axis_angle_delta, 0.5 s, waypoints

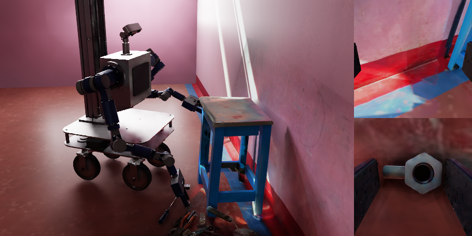R 432 -177 -531, 35 13 -93, 30 -95 -2, 53. L 389 393 -188, 92 -1 -39, 0 -100 1, 86. Camera 948 -1737 567, -32 88 -34, 94 34 0

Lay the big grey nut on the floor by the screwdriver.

right position: -0.7 -0.2 3.5; gripper: 6.8
left position: 0.0 0.0 0.0; rotation: -0.36 -0.93 -0.09 0.1
